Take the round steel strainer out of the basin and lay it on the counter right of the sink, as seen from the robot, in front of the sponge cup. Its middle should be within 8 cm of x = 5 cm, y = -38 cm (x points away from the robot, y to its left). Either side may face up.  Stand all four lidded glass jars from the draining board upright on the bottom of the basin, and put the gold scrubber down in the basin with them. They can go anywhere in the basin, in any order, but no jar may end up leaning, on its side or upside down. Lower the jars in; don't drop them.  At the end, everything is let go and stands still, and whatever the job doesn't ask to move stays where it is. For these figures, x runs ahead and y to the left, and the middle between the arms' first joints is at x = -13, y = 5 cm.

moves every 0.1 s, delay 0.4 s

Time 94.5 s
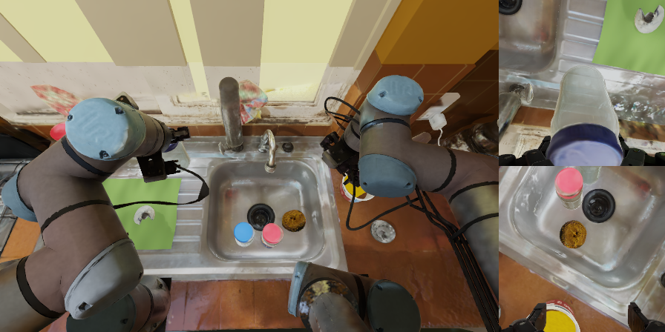C564 R566646317505600503449500586088 L448622329488585552402499479069

L500498500
hold
hold
hold
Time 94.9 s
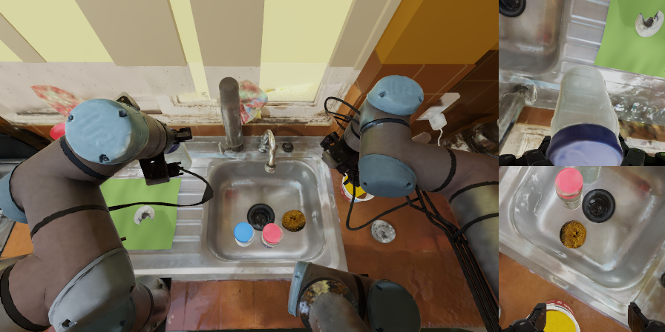C564 R566646317505600503449500586088 L450620327488585552402499478069

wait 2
L506505501
L521520503499499499490
L543544504498498499490
L566572502497496499490
L585600495497495499490
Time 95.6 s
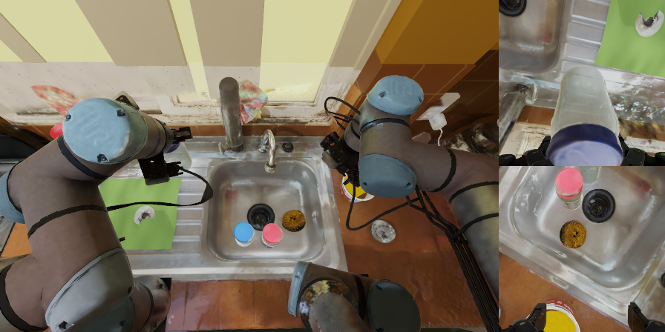C564 R566646317505600503449500586088 L449619327488585552402500478069

L570585494497496500490
L573602483498495500490
L570615472499494500490
L554594474499495500490
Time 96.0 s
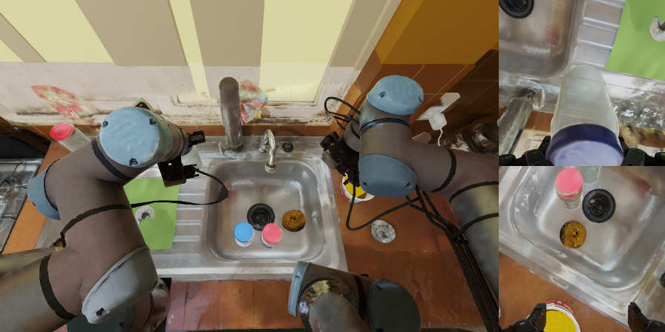C564 R566646317505600503449500586088 L458628328488585551403500477069

L550606464500494501490
L540609457501494501490
L531613450502494501490
L520608449503494501490
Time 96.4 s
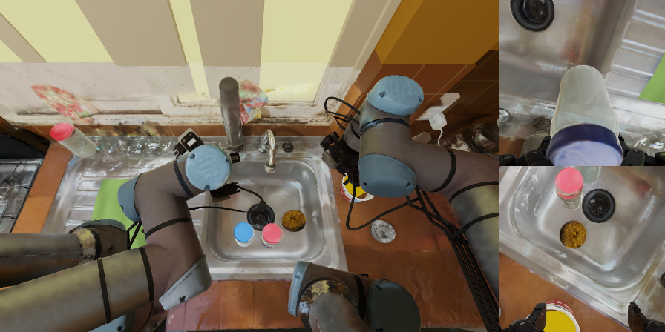C564 R566646317505600503449500586088 L477652325487586549404500473069

L509592454503495501490
L502569464502496501490
L499544476502498501490
L498525486
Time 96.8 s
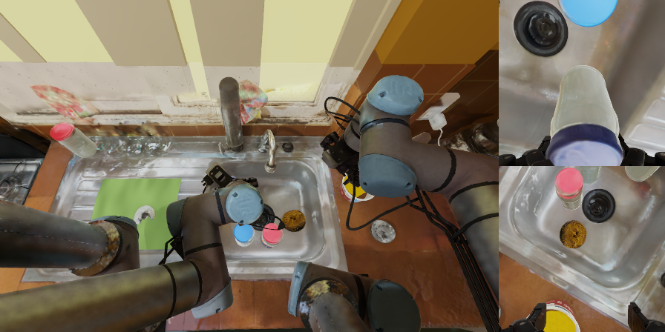C564 R566646317505600503449500586088 L488678316484586548405500468069

L498513492
L498506496
L498503498
L499502499
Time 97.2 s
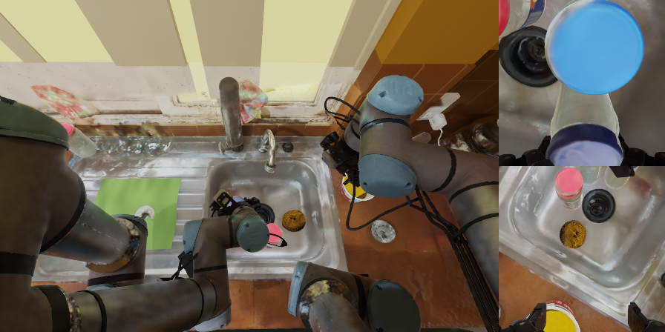C564 R566646317505600503449500586088 L490696307482585549406500465069

hold
hold
hold
hold
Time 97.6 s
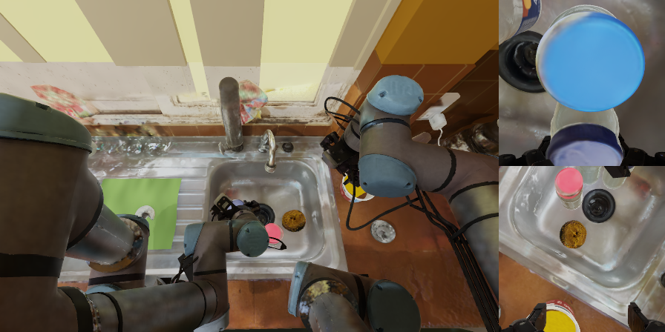C564 R566646317505600503449500586088 L490698305481585550406500465069

L500500501
L500501501
L500502500
L500503500
L500503500
L500503500
L500504500
L500504500
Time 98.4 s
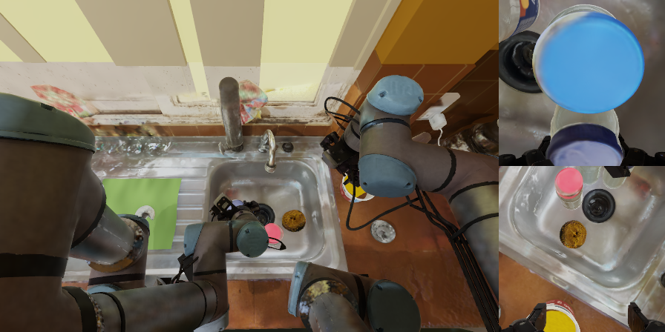C564 R566646317505600503449500586088 L489698305481585550406500465069

L500504500
L500504500
L500504500
L499504500
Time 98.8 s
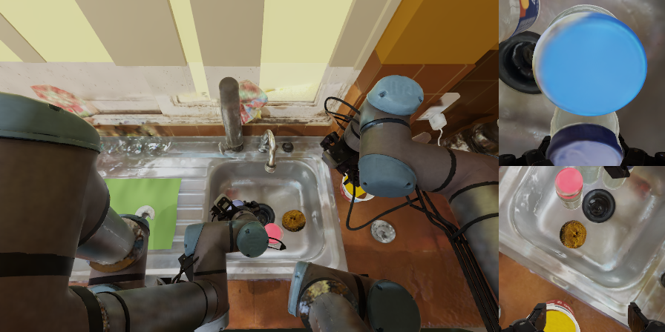C564 R566646317505600503449500586088 L490699305481585550406500465069

L499504500
L499504499
L500504499
L500503499
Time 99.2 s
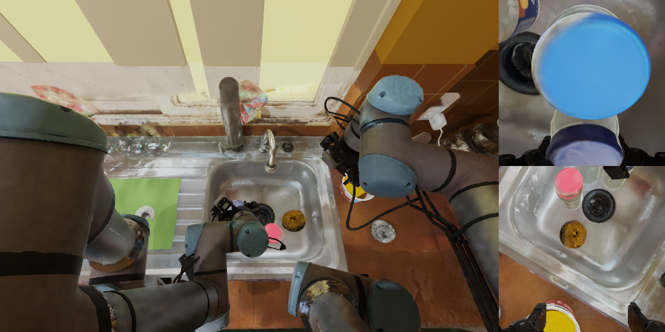C564 R566646317505600503449500586088 L490700305481585550406500465069

L500500500
hold
L500499500
L500498500
